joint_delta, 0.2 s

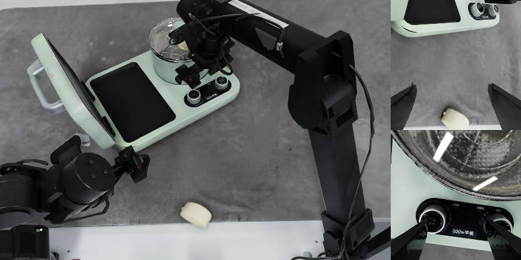R joints 33 123 113 -65 -3 -5, 401 -42 107, 17 13 -98, 63 -78 1, 58. L joints -77 45 36 -40 -30 -83, 140 106 162, 63 -42 -65, 10 -79 61, 74. Camera -158 -13 752, 54 -1 -84, -4 -100 -1

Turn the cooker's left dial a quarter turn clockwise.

R518509510475479401500 L502597545491569539502
